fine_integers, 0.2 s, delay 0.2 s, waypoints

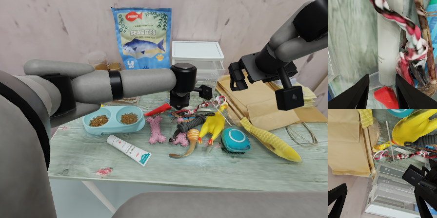R 421 -167 213, 42 -3 -91, -23 96 -14, 89. L 524 5 34, 28 -2 -96, -96 8 -28, 34. Base. Camera 65 61 478, 70 0 -72, 0 -100 0
42089,-16725,21320,-3620,26916,-1158,8929,52361,535,3430,-19848,21645,-3049,3443,0,0,0

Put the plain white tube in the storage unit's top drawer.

42074,-16765,21315,-3591,26899,-1203,8929,52403,371,2199,-19832,21600,-3136,2709,-12,19,14
